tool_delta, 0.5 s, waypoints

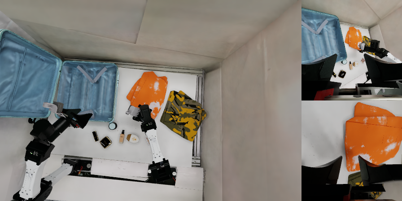R -46 1103 96, -37 82 43, 45 -25 86, 58. L -349 800 69, 51 42 75, 83 -47 -30, 95. Camera 1170, 1 99 16, 100 -1 0

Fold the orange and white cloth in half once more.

R485493552501499500499 L500500500
